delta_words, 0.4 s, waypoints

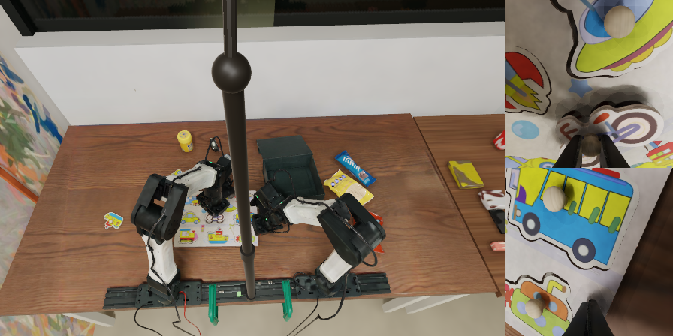R 18 978 406, -42 90 8, 86 37 33, 0. L -139 965 461, -8 99 -8, 76 1 -65, 12. Camera 997, 0 82 57, 100 0 0

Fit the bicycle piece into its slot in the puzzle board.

R right 7 down 7 near 7 tipnear 1 tipright 1 L left 3 down 11 near 5 tipnear 1 cw 1 close 12
